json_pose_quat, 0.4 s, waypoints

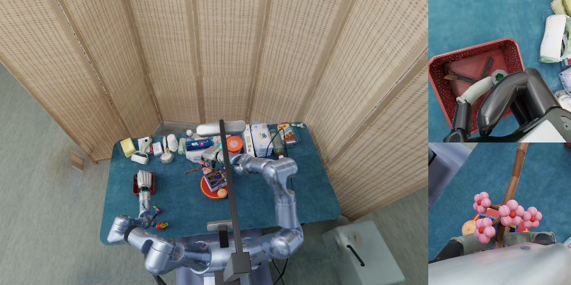R 419 38 264, -35 28 -89, 78 61 -12, 7, tips -7 96 110, -23 112 141, -32 80 99, -43 85 79, -59 88 69. L 468 439 77, 36 27 -89, 92 -22 31, 16, tips 12 96 115, 34 118 142, 27 81 76, 46 85 70, 60 86 57. Camera -117 35 1324, 54 -3 -84, -8 -100 -2
{"right": {"position": [0.419, 0.038, 0.264], "rotation": [0.225, -0.440, -0.868, -0.047], "gripper": 0.007, "thumb": [-0.007, 0.096, 0.110], "index": [-0.023, 0.112, 0.141], "middle": [-0.032, 0.080, 0.099], "ring": [-0.043, 0.085, 0.079], "little": [-0.059, 0.088, 0.069]}, "left": {"position": [0.468, 0.439, 0.077], "rotation": [0.016, 0.745, 0.626, 0.231], "gripper": 0.016, "thumb": [0.012, 0.096, 0.115], "index": [0.034, 0.118, 0.142], "middle": [0.027, 0.081, 0.076], "ring": [0.046, 0.085, 0.070], "little": [0.060, 0.086, 0.057]}}

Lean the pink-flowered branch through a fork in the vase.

{"right": {"rotation": [0.225, -0.440, -0.868, -0.046], "gripper": 0.000}, "left": {"position": [0.467, 0.440, 0.039], "rotation": [0.012, 0.746, 0.624, 0.233], "gripper": 0.000, "thumb": [0.012, 0.095, 0.115]}}
